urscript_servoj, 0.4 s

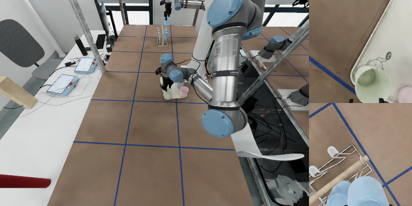R joints 88 -120 128 -96 134 35, 280 -746 263, 0 0 -100, -55 -84 0, 63. L joints -36 -88 -127 -96 -122 -13, 293 359 144, -12 -7 -99, -76 -63 14, 41. Camera 377 1054 914, 3 -58 -82, -100 -4 -1
servoj([1.5383, -2.0861, 2.2355, -1.6833, 2.3337, 0.6180]) # right
rq_move(73) # right
servoj([-0.6232, -1.5402, -2.2136, -1.6723, -2.1258, -0.2265]) # left
rq_move(135) # left

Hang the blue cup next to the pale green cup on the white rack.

rq_move(140) # right
servoj([-0.6179, -1.5263, -2.2233, -1.6988, -2.0818, -0.2384]) # left
rq_move(134) # left
